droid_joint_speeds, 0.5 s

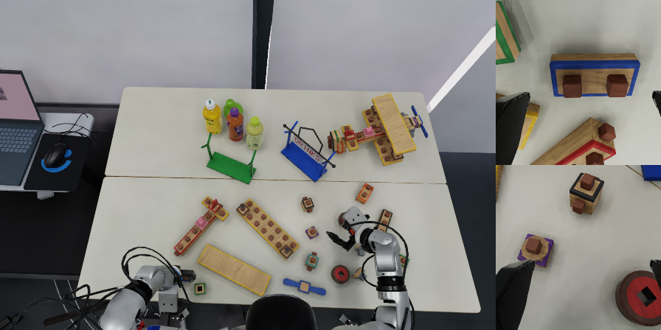R joints -26 -47 2 6 16 36 55, 326 -205 78, 54 53 -65, 70 -71 -1, 82. L joints 92 111 68 -17 63 -40 -18, 171 271 43, 17 -1 -99, 3 100 -1, 81. Camera 41 49 1048, 44 2 -90, 2 -100 -2

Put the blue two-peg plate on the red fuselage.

[0.00, 0.00, 0.00, 0.00, 0.00, 0.00, 0.00, 0.01, 0.09, 0.13, -0.08, 0.07, 0.02, 0.19, 0.03, 0.00]
